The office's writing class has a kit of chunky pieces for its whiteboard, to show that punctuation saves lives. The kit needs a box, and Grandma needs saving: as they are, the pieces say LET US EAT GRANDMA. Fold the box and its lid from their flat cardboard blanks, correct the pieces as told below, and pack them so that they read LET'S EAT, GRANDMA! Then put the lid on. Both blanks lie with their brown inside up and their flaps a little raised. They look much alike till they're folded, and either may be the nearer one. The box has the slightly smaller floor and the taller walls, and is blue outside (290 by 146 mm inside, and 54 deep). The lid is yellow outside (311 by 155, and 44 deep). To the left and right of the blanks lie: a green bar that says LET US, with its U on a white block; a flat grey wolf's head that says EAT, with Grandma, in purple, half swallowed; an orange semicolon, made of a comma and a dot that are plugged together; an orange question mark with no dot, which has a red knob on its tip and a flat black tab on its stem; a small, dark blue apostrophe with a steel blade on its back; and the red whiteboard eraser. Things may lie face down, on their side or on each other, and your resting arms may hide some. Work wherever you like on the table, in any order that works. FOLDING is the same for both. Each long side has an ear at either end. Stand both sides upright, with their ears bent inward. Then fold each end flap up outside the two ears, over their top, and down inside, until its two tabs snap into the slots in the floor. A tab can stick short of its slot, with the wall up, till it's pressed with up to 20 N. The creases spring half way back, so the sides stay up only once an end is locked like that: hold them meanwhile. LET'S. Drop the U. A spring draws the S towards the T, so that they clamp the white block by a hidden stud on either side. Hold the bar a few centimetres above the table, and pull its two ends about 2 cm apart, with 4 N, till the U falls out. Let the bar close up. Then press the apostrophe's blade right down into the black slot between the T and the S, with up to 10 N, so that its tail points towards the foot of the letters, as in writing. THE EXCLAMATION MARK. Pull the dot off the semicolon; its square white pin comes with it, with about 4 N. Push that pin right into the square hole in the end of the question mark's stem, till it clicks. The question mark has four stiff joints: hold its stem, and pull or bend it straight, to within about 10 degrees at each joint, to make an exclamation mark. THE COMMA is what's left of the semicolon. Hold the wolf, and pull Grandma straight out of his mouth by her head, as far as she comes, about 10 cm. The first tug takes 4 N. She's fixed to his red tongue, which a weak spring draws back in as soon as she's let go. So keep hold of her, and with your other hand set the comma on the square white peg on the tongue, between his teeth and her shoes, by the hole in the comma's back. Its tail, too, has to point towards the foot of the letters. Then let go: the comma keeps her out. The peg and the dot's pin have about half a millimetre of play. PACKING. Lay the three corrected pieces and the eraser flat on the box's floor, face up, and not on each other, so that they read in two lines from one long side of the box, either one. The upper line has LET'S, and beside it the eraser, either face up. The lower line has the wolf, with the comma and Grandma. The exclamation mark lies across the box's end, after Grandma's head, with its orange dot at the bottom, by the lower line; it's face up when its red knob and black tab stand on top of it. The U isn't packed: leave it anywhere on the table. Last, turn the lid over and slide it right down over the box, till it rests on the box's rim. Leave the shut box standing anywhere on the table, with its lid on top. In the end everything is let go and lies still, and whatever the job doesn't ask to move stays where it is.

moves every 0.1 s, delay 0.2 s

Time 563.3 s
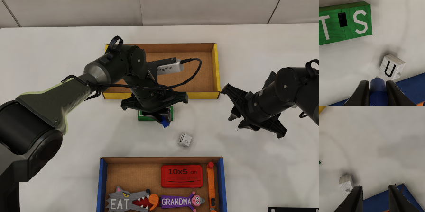C566 R552687318480598509586522454022 L504697329519597485598480496015

R546504500510466478500 L493517527513494518490
R545504500509466477500 L495512514507497510490
R530503501506476484500 L497505506503499505490
R515503501503486492500 L499503504
R505503501502494497500 L500502503
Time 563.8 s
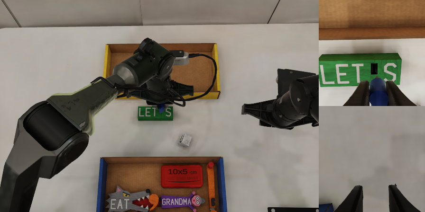C566 R568687317501599516600500493022 L502702337501600498600499500015

R501503501501497499500 L499503502
R500503501 L499503502
R500503501 L499503502
R500503501 L499503502
R500503501 L499503502
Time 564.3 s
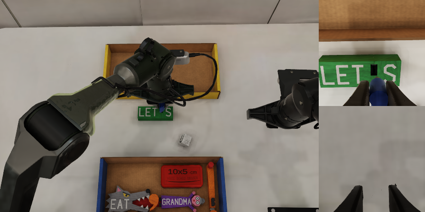C566 R569687317501599516600499495022 L503701337501600499600499501015

R500503501 L499503502
R500503501 L499503501
R500503500
R500502500
hold
hold
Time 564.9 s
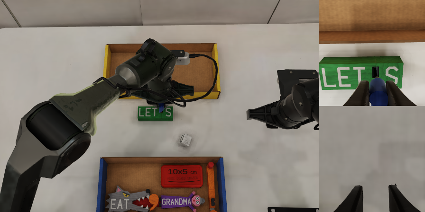C566 R569687318501599517600499497022 L502702337500600499600500500015

hold
L500503500
L500505500
L500507500
L499509499
L499510500
L500510500
L500511500
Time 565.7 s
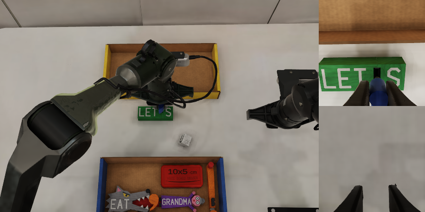C566 R569687318501599517600499497022 L502704337499600499600501500015

L500511501
L500512500
L499513499
L499514499
L499517499
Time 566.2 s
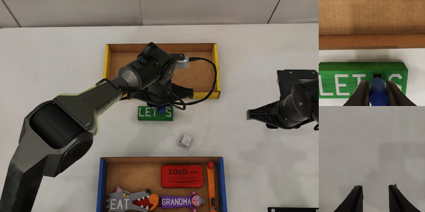C566 R569687318501599517600499497022 L502706337499600499600501500015

L499516499
L499514498
L498513498
L498511498
L497509498
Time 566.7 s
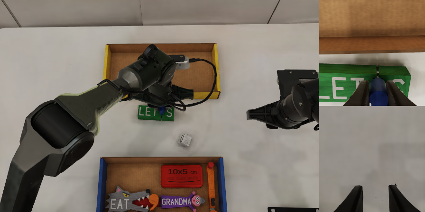C566 R569687318501599517600499497022 L503708338500600500600500500015

L497509498
L497509498
L497509498
L498509498
L498509498
L498509498
L497509498
L498509498
L498508498
L497490498
L497471498
L496457493
L498444491501500499490
L499448481503499497490
L499458470503499497490
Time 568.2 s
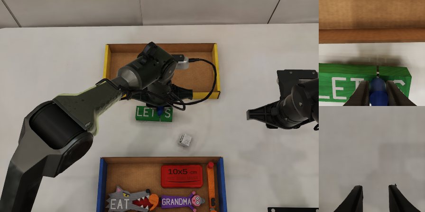C566 R569687318501599517600499497022 L501699335498600498600502500015

L497471467502499498490
L495480465501498498490
L493484464502498498490
L492485462502498498490
L491486462502498498490
